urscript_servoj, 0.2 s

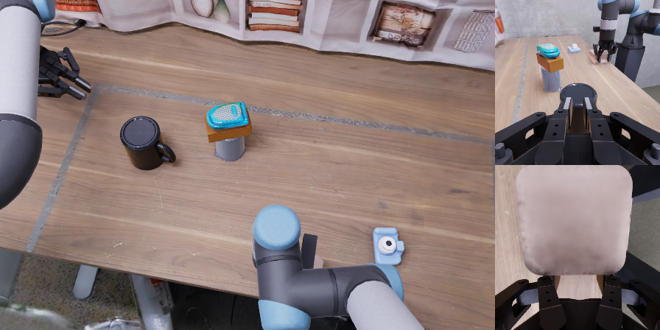R joints -166 -82 135 -143 -90 105, 346 -24 30, -1 0 -100, -100 2 1, 45. L joints -159 -32 39 -38 -138 156, 632 443 188, -26 -90 -35, -96 28 0, 15. Camera 93 -21 1045, 44 8 -90, 17 -99 0
servoj([-2.8960, -1.4267, 2.3648, -2.4947, -1.5684, 1.8368]) # right
rq_move(119) # right
servoj([-2.7694, -0.5638, 0.6804, -0.6555, -2.4111, 2.7184]) # left
rq_move(211) # left

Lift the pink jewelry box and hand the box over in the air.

servoj([-3.0301, -1.4873, 2.4326, -2.5053, -1.5703, 1.6922]) # right
rq_move(120) # right
